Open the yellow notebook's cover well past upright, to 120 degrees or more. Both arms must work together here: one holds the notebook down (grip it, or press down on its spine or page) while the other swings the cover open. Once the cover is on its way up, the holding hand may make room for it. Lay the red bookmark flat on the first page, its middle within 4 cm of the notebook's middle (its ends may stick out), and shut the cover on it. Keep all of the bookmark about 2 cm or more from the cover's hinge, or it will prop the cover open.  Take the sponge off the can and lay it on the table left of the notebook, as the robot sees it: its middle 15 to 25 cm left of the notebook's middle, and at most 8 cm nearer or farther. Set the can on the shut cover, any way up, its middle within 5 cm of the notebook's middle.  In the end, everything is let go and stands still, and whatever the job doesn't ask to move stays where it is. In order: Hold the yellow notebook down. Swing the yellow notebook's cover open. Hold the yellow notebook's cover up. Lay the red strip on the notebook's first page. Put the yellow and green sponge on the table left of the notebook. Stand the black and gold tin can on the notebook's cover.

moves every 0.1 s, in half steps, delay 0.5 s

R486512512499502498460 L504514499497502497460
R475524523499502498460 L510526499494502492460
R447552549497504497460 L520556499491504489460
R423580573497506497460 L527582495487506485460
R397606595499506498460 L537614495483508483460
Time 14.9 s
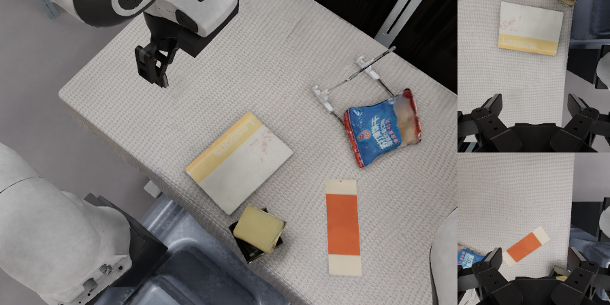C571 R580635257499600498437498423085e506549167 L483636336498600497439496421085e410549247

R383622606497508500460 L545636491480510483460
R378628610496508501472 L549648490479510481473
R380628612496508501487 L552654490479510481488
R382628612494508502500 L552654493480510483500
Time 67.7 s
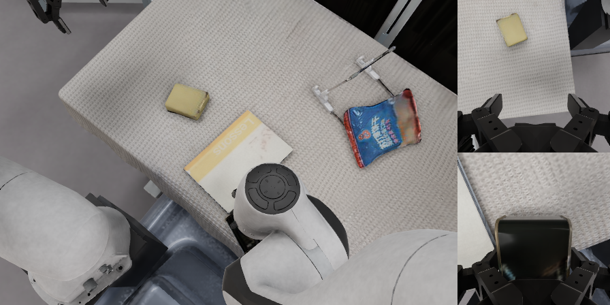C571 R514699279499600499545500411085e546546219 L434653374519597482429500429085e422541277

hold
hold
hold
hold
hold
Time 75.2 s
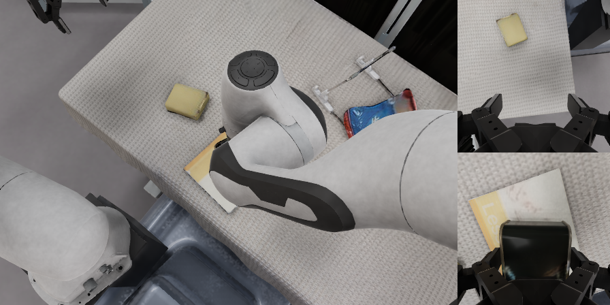C571 R510694320500600500545500411085e556559239 L434653374519597482429500429085e422541277

R507400489
R508406488e443450425
R508430488e447460440
R509448489
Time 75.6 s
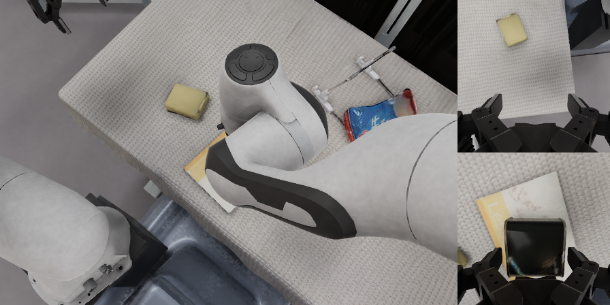C571 R509688319501600501544501410085e554556235 L434653374519597482429500429085e422541277

R508472491
R504486492
R502496493497498505500
R499498496496498508500
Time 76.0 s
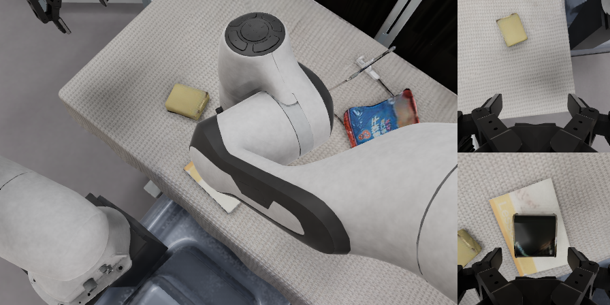C571 R509672319500600501544501410085e550550226 L434653374519597482429500429085e422541277

R499498496496500508500
R497496497496500508500
R497496500498500507500
hold
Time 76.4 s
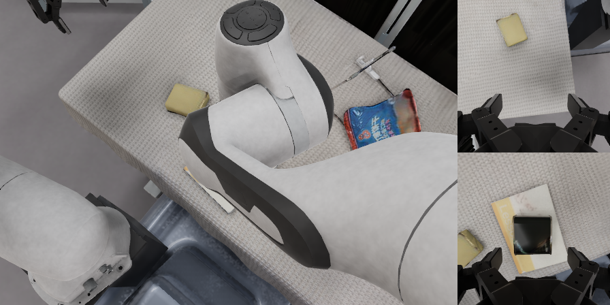C571 R510668319503600501544500410085e545547221 L434653374519597482429500429085e422541277

hold
hold
hold
hold
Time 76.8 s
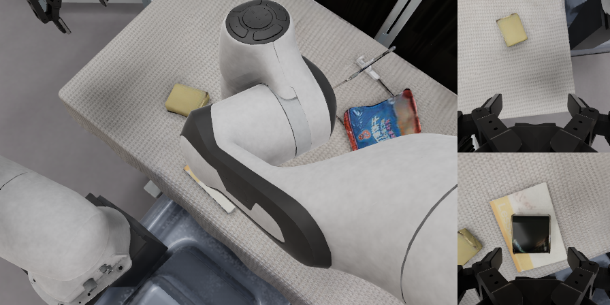C571 R511668318501600500544500410085e545547221 L434653374519597482429500429085e422541277

hold
hold
hold
hold
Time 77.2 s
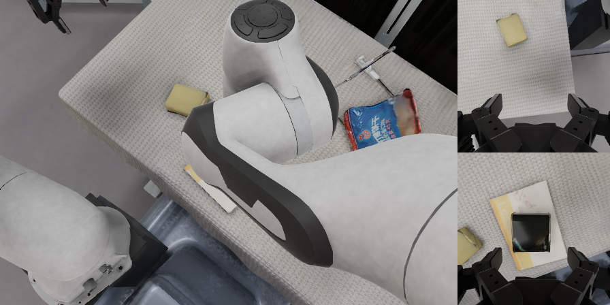C571 R510667318500600500544500410085e545547221 L434653374519597482429500429085e422541277

hold
hold
hold
hold
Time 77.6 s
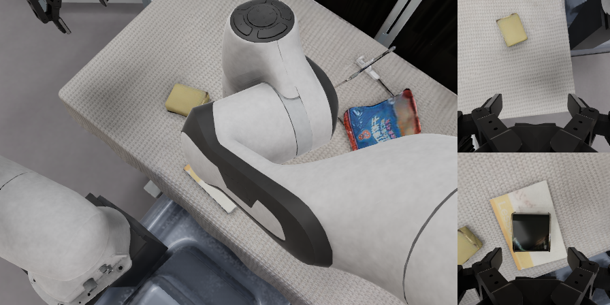C571 R510667318500600500544500410085e545547221 L434653374519597482429500429085e422541277

hold
hold
hold
hold
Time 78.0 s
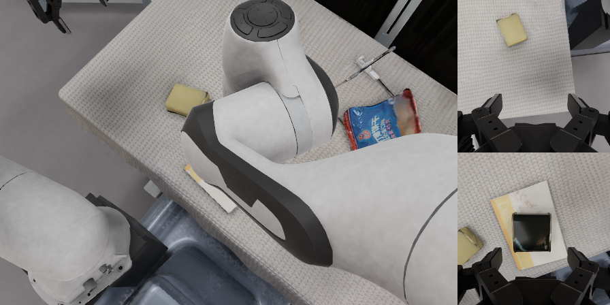C571 R510667318500600500544500410085e545547221 L434653374519597482429500429085e422541277

done
